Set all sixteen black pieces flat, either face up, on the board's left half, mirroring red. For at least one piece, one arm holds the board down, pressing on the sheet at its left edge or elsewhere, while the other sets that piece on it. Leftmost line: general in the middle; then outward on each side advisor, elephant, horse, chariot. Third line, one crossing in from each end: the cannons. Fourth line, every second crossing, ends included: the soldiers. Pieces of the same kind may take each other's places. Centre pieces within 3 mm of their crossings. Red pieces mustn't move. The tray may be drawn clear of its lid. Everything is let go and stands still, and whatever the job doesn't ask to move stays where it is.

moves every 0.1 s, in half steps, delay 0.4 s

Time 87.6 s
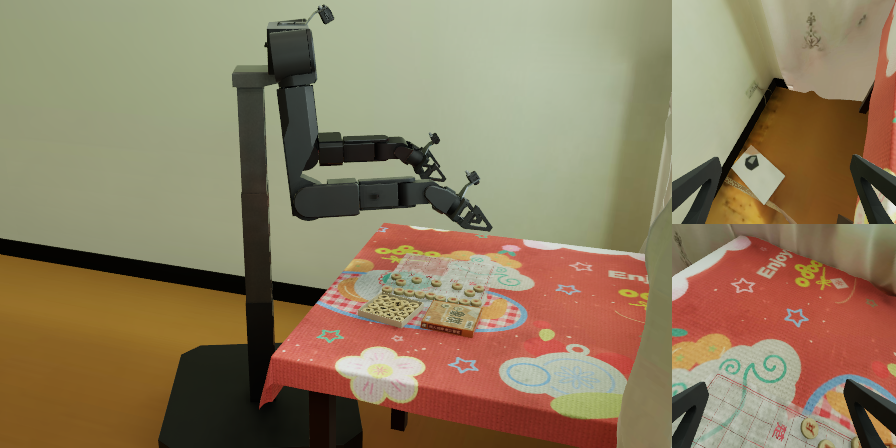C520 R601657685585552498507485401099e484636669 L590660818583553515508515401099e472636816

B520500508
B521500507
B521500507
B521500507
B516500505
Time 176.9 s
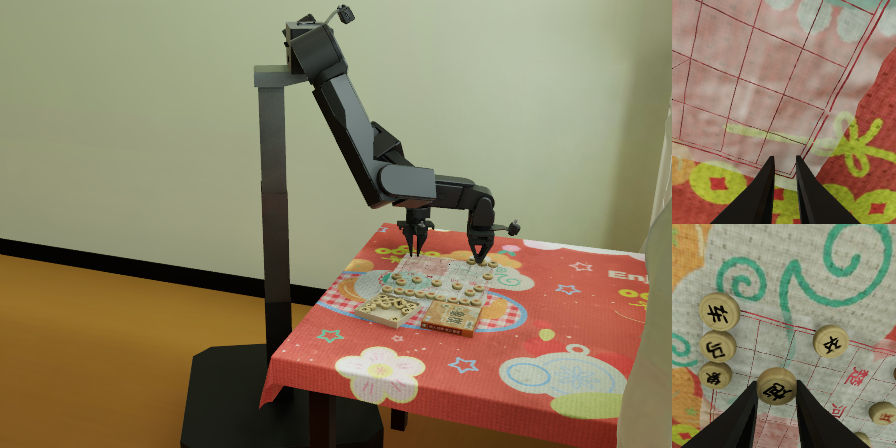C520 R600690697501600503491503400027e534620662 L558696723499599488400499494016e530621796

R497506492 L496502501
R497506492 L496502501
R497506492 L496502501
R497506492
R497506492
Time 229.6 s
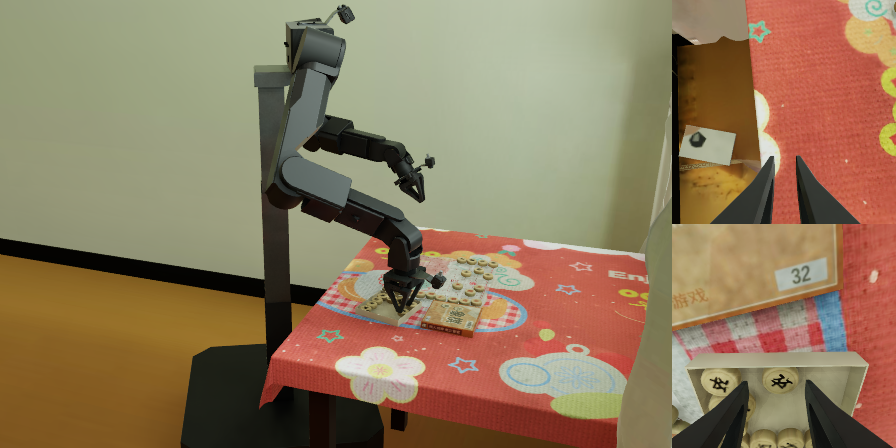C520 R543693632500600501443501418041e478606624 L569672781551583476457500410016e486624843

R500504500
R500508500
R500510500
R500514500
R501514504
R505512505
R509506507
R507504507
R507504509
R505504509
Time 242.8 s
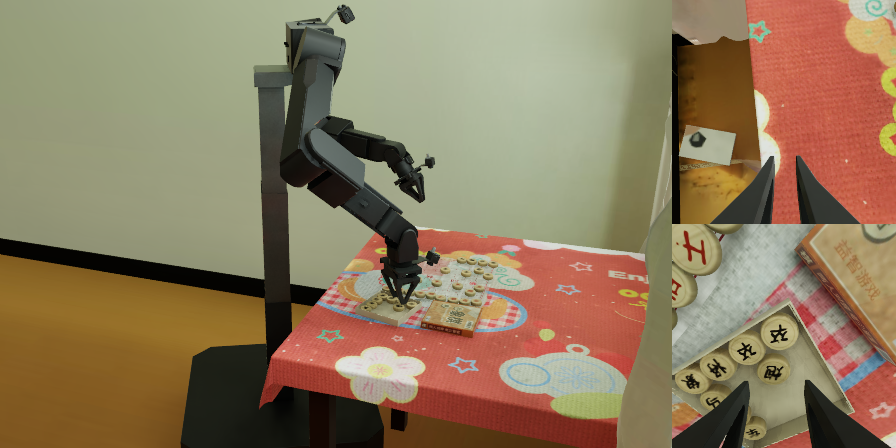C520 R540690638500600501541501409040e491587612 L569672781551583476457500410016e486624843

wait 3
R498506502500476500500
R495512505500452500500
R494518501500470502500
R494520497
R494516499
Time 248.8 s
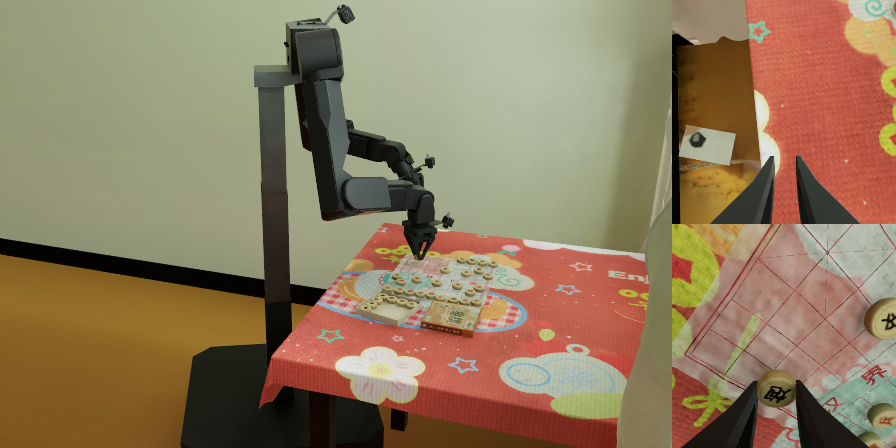C520 R559693710500600500535499406027e510626653 L569672781551583476457500410016e486624843

R501498506e508498499
R501498506e510498499
R504498503
R504498499
hold
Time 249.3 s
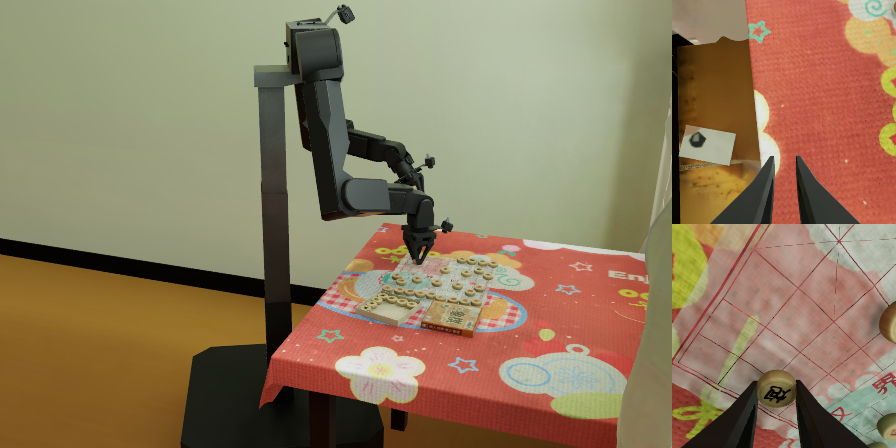C520 R558695711499600500536500407027e510627654 L569672781551583476457500410016e486624843

hold
hold
hold
R501500496498504500500
R501500490494506499500
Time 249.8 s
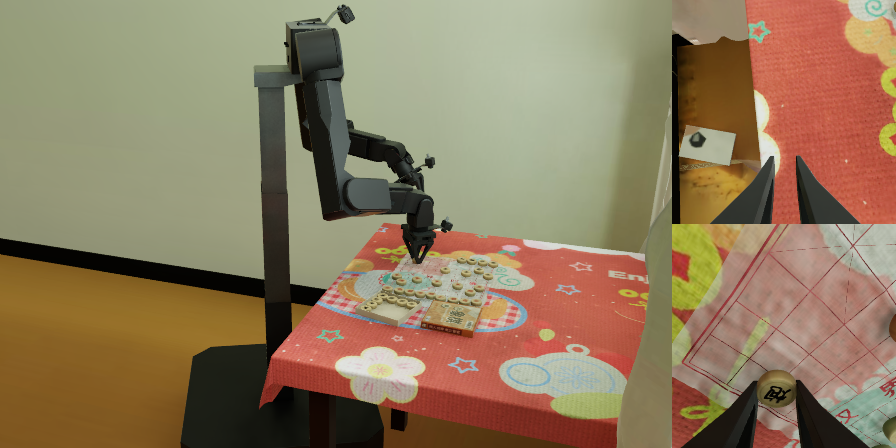C520 R559695711499600500536501407027e511627654 L569672781551583476457500410016e486624843

R499500494
hold
hold
hold
R496502501500498502500
R493502505502496502500
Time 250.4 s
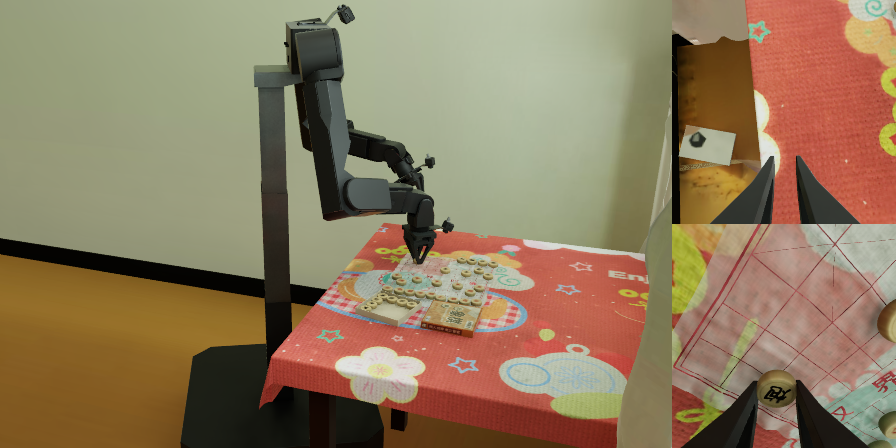C520 R559695710500600499533499406027e511627654 L569672781551583476457500410016e486624843

R496500503
hold
hold
hold
hold
hold
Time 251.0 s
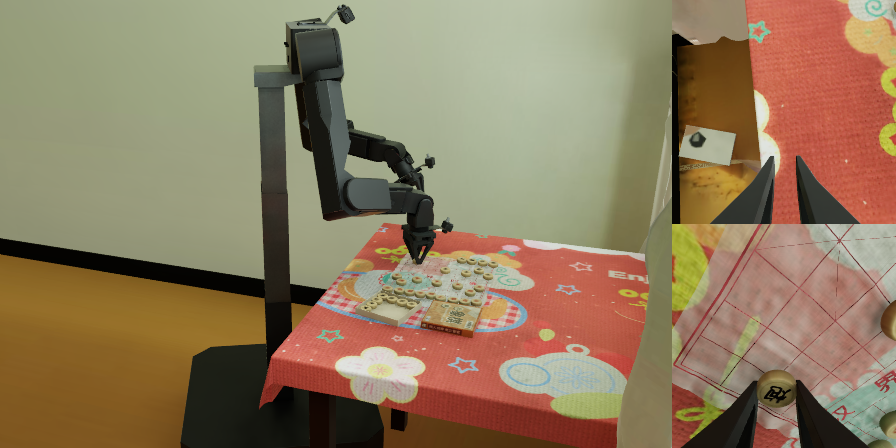C520 R559695710499600498534499406027e511627654 L569672781551583476457500410016e486624843

R498502502502500502515
R498502500500500500515
R500500498500500500510
hold
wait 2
R503492496
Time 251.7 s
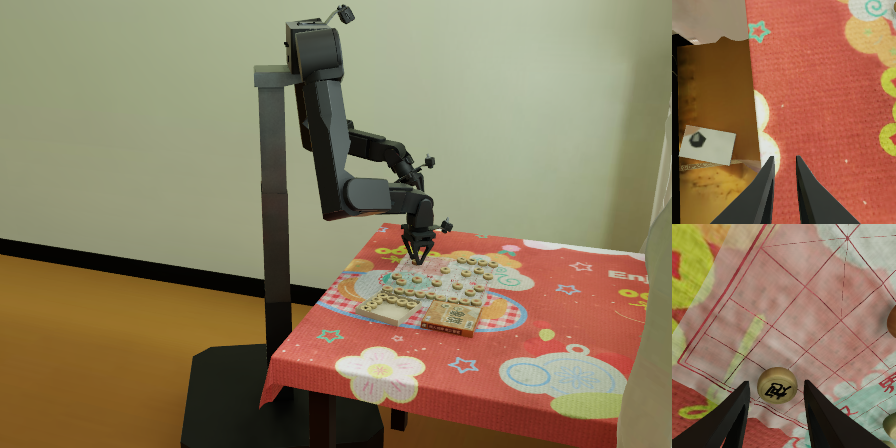C520 R558695711498600499534500406040e511627654 L569672781551583476457500410016e486624843

R503482494
R500458484
R497438475
R484454425501494496500e491450416
R471478383503490496500e472428387
R453498336494482499485
R440504343496478503485
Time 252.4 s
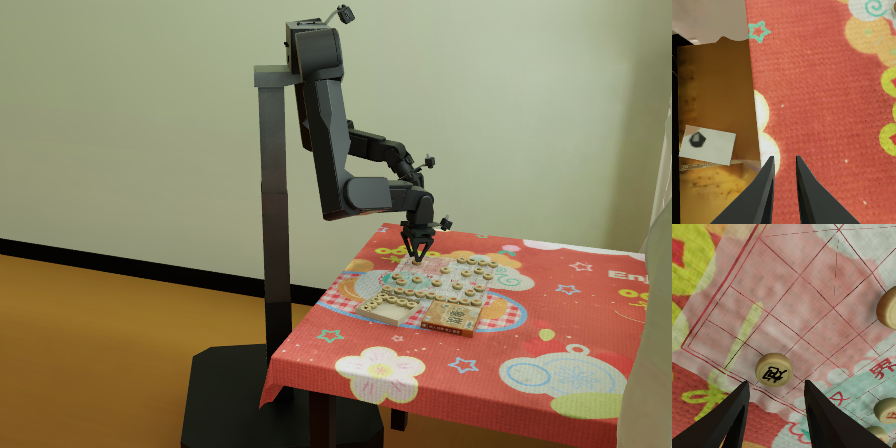C520 R557689708497600498535500406040e510623648 L569672781551583476457500410016e486624843

R453498353500474500485
R463494350498470498495
R461498356496470501500
R459504369496472503500
R465508386496476501500
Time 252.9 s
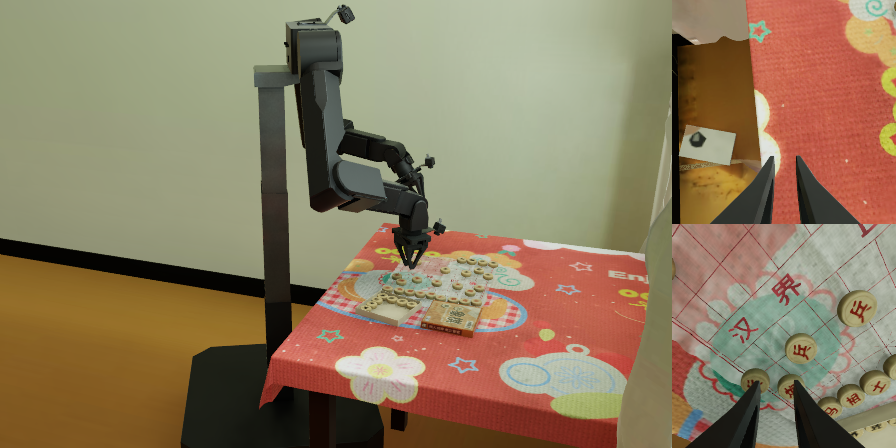C520 R550687680499600500549501413023e505607627 L569672781551583476457500410016e486624843

R469510395494478503500
R483526429494484503500
R493542459496490503500
R500542488
R510532503
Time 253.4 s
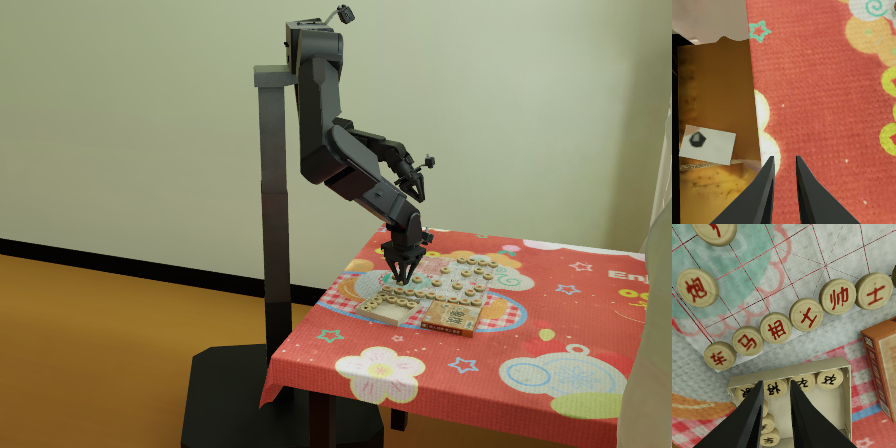C520 R543686650501600502572500431019e502585612 L569672781551583476457500410016e486624843

R507516505
R502510502
R499506504
R499506504
R499506506
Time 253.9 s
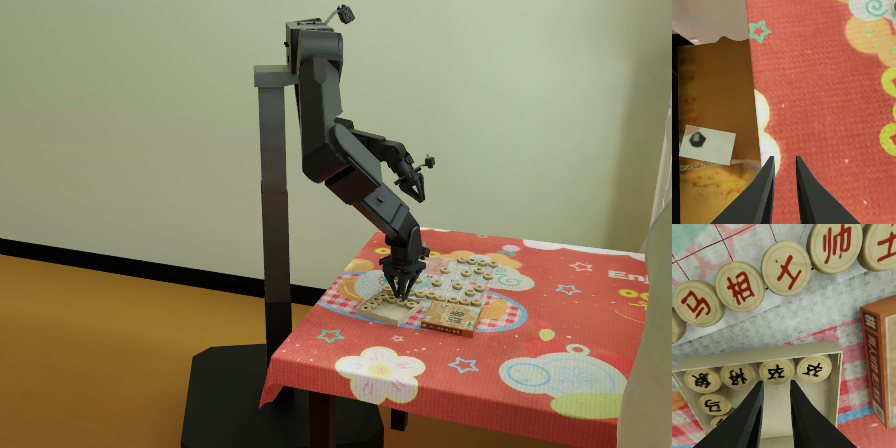C520 R542692644500600499575500434019e503585612 L569672781551583476457500410016e486624843

R501506504
R501504504
hold
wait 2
R502504502500492500500
R502508502500484500500
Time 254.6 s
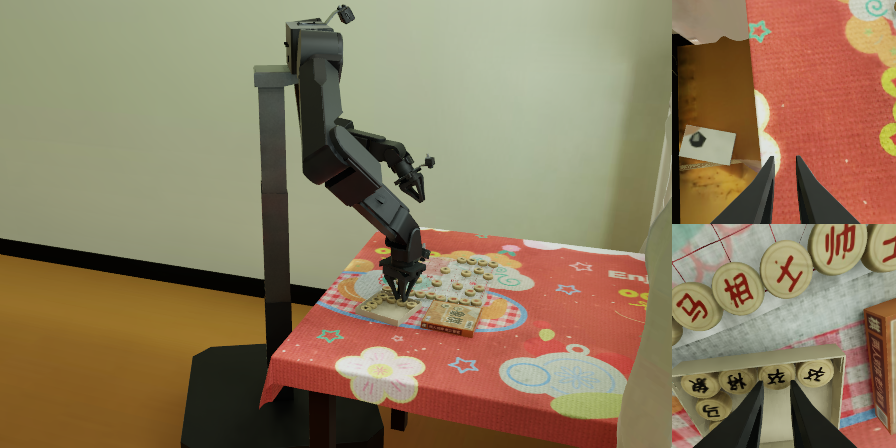C520 R542693644500600499575500434019e503585612 L569672781551583476457500410016e486624843

R500510502500490500500
R496510497
R496508497
R496506497
R491506489
R485504478
R482504469
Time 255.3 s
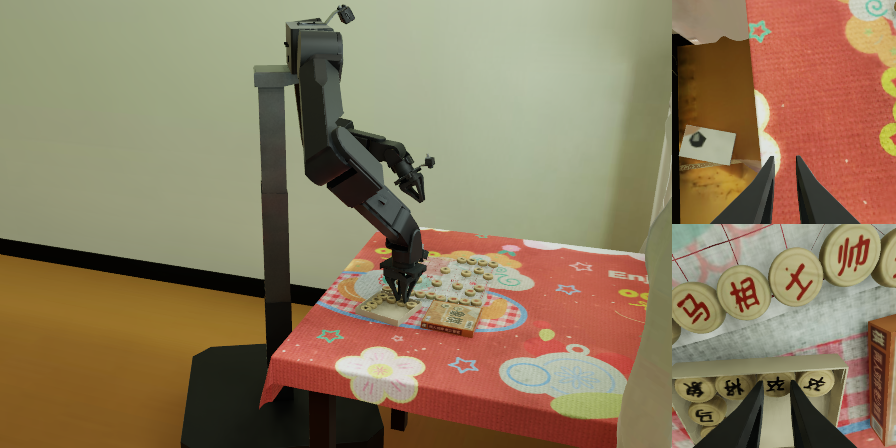C520 R543694645500600500580499440019e504586613 L569672781551583476457500410016e486624843

R478504465
R473506460
R470506454493502505500
R467506447493502505500
R465506447493502505500
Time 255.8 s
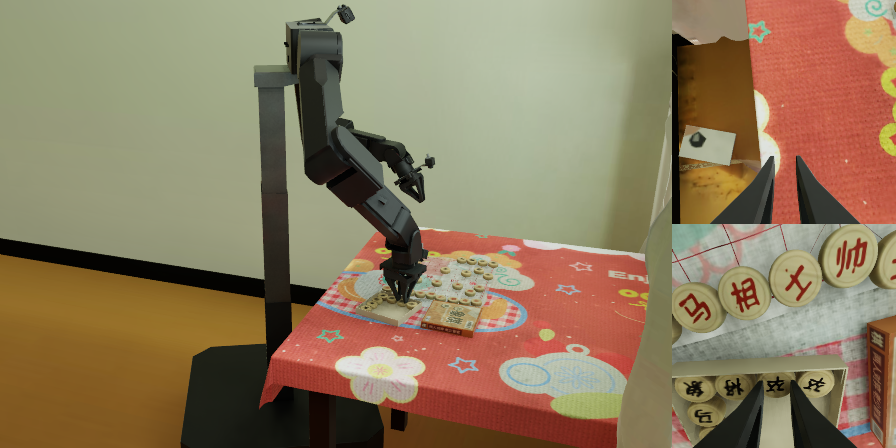C520 R543694645502600503581500441019e504585612 L569672781551583476457500410016e486624843

R463506447491502507500
R462506449491502507500
R467506459493500505500
R470506466493500507500
R478504481493502507500
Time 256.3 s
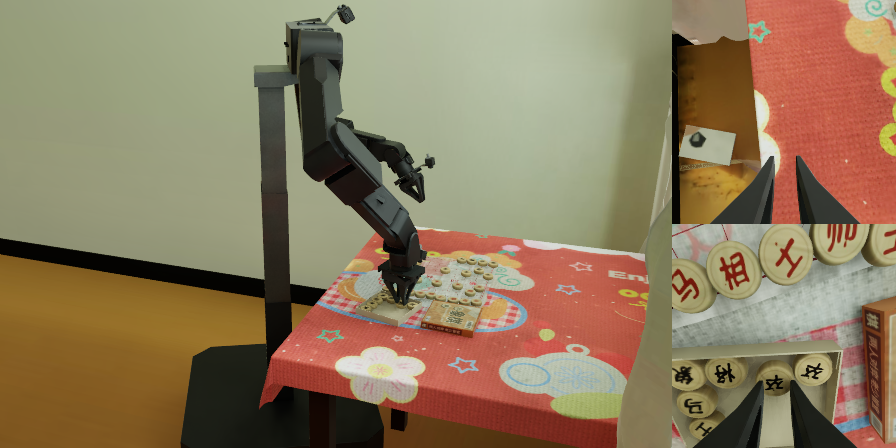C520 R542694641503600504580500440019e504583612 L569672781551583476457500410016e486624843

R485502494493502505500
R490500503
R495496509
R495492509
R495486509
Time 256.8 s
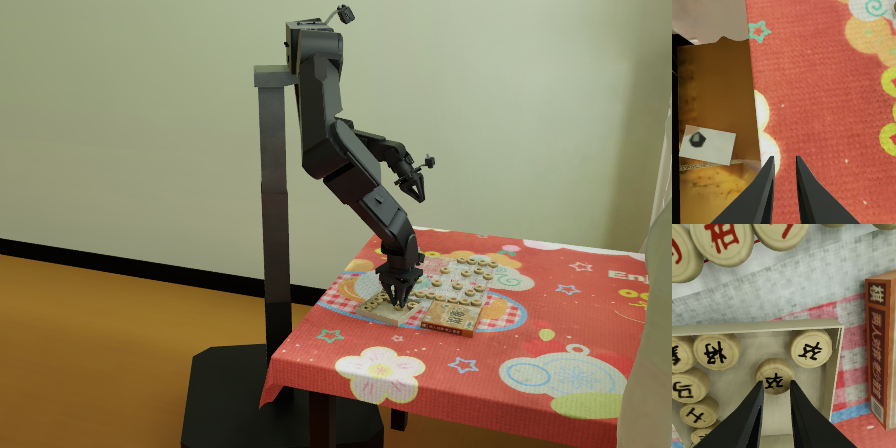C520 R540694638502600501580499441019e503582611 L569672781551583476457500410016e486624843

R494482511502500502517
R497480510502500502517
R498490502500500500511
R496502497
R494504499
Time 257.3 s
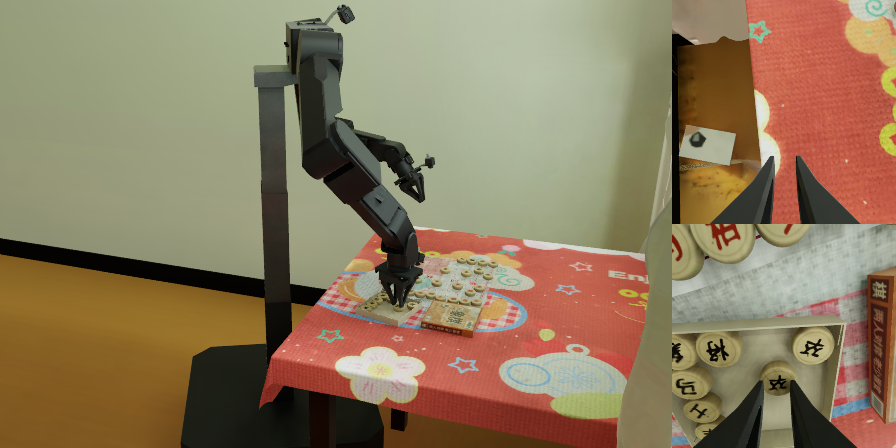C520 R540693639501600499580499440022e503582611 L569672781551583476457500410016e486624843

R497500496
hold
hold
R496500499
R496500499
